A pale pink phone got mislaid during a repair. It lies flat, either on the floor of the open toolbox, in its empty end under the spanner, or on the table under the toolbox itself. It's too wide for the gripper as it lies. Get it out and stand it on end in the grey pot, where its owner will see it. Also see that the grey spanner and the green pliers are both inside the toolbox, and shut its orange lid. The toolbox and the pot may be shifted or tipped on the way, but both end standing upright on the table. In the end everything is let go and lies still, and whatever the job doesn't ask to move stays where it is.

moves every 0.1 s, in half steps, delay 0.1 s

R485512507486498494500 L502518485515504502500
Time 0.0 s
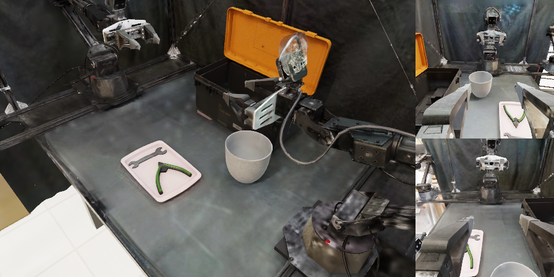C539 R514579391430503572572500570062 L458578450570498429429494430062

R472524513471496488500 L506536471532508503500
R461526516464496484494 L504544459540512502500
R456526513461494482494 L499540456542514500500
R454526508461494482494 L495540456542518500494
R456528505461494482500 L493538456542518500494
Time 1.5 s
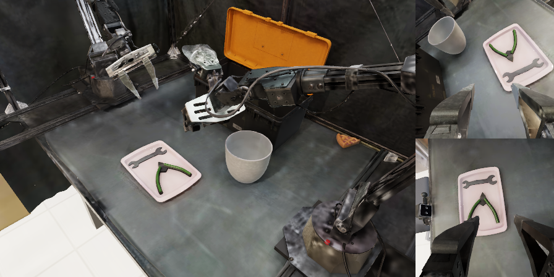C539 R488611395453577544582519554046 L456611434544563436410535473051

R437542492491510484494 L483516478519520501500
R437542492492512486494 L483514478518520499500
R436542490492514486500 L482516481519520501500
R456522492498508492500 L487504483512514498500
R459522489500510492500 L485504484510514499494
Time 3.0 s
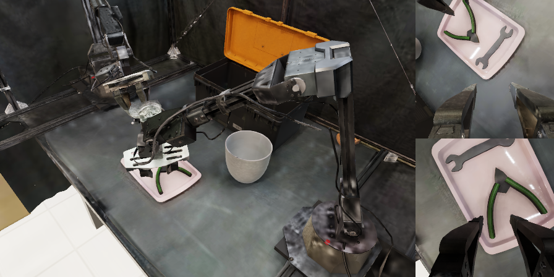C539 R466643387491591540597499523035 L448626430524586455407534516046

R487480500 L488498489504510501500
R487476500504500505500 L488498487506512500500
R490476501504500505500 L487498485506514500500
R490476501504500505500 L485498486506514500500
R490476501504498505500 L486498488504512501500
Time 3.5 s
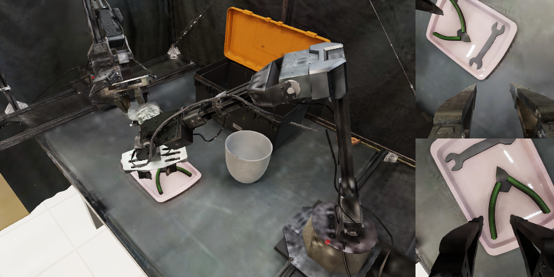C539 R466643387492591541597499523035 L446629430519590460408531525046

R489478499504498505500 L490492488500508500500
R491480498 L494488487
R494482500 L496484487
R496488501 L496484487
R498494501 L495484489
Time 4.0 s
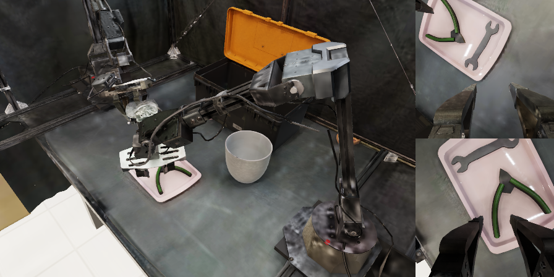C539 R464640387490590542597500523035 L446630429517591462408529528046

L495484489
L497484490
L498488494
L499494496
hold
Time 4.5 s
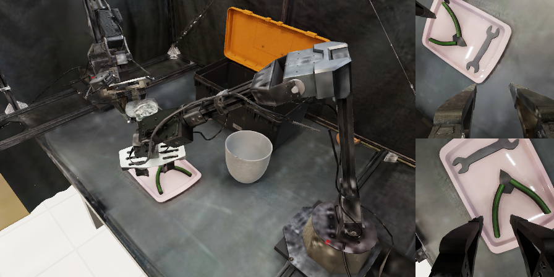C539 R464640387489590542597501523035 L445628428518590460409530528046

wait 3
R500520506
R498538513500498500500
R500550515
R507558515
R513556515
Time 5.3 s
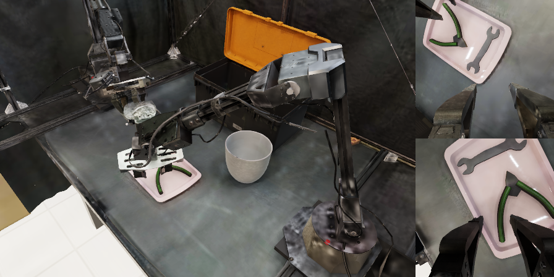C539 R462643388486590542597503525035 L445628428518590460409530528046

R516554512498500494500
R516542510498502494500
R517530507498502494500
R518526505498502492500
R518524505498502492500
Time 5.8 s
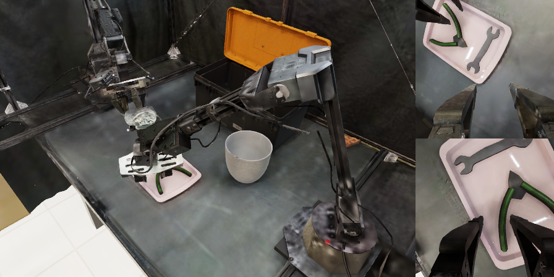C539 R462647388486589543597503526035 L445628428518590460409530528046

R516522506498502494500
R516522506496502495500
R514518504498502494465
R509512503499500496465
R506506500499500498480
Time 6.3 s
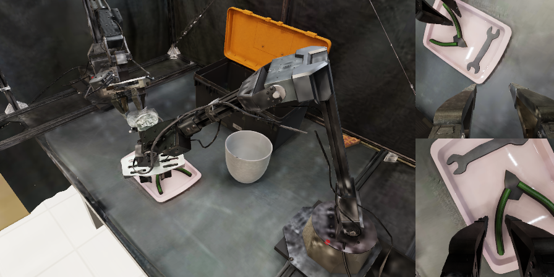C539 R463649389489590542597501524010 L445628428518590460409531528046

R504504499500500500491
R502504499500500500491
R502504499499500498491
R514478490
R525452480
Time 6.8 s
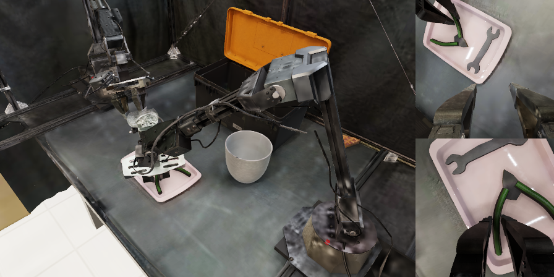C539 R464649389489590542597500525010 L445628428518590460409531528046

R523446478
R517428493497494503491
R519418501494488502491
R522414510494490502491
R531418528494494502492
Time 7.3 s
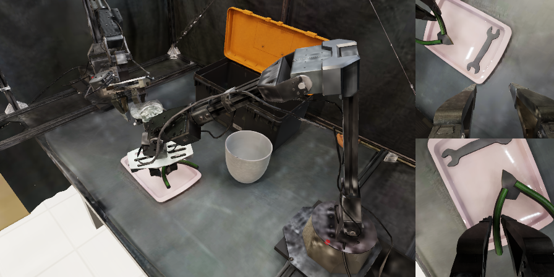C539 R470640387491592538596498529009 L445628428518590460409531528046

R536424537492494500492
R540422542492496500492
R542424544490496501492
R541424544490496503492
R541424544490496503492
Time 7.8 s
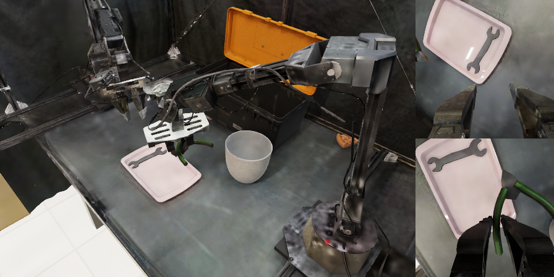C539 R482627395494595529593495536009 L445628428518590460409531528046

R542426544489494503492 L503502491506506500494
R546428542489494503492 L507506483513512500494
R548428542489494505492 L508512479517516501500
R550430541487492506492 L508516477518518503500
R550432539488490508492 L507516475518518503500
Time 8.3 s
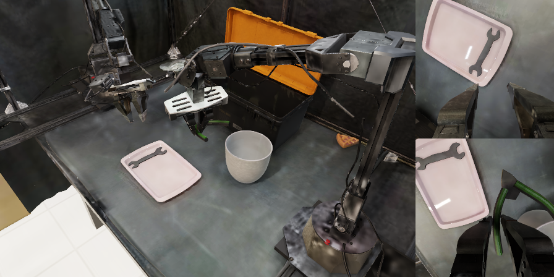C539 R494617404495598517590497543009 L447629424515593465412528538040

R551432539488490508492 L507516475518518505500
R529448527494494508492 L504512484512512505500
R533448526494494508492 L502514485512512505500
R540446528490488509492 L505516482514514504500
R554438534488486510492 L504518480516518504500
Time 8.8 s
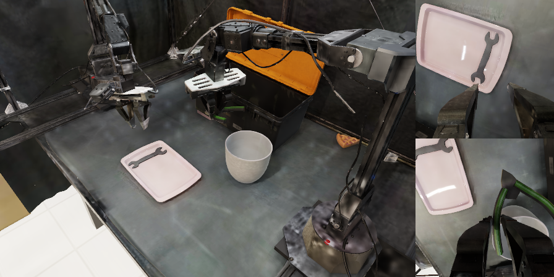C539 R504610409493599507587503549009 L448631420509596472416523549040

R563440542489486512492 L504520478516518506494
R562446540489484512492 L504520478516520506494
R560450538489484512492 L504520478514518506500
R562462538486482510492 L502522479515520508500
R562472540486482510492 L500522479515520508500
